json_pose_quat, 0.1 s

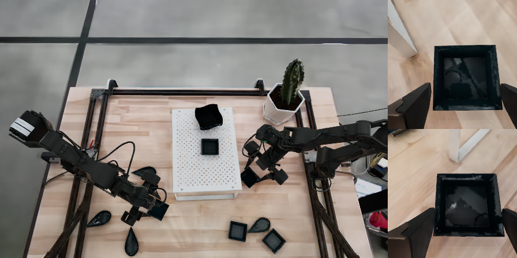R -22 -198 50, -42 54 -73, 76 65 4, 60. L -148 173 56, -22 -50 -84, -90 44 -2, 60. Camera -305 24 1040, 43 0 -90, 1 -100 0
{"right": {"position": [-0.022, -0.198, 0.050], "rotation": [0.327, -0.380, -0.848, -0.172], "gripper": 0.060}, "left": {"position": [-0.148, 0.173, 0.056], "rotation": [0.233, 0.505, -0.816, 0.159], "gripper": 0.060}}

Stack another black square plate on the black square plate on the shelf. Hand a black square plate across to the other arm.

{"right": {"position": [-0.019, -0.201, 0.064], "rotation": [0.343, -0.401, -0.821, -0.218], "gripper": 0.050}, "left": {"position": [-0.143, 0.175, 0.069], "rotation": [0.234, 0.532, -0.794, 0.178], "gripper": 0.049}}
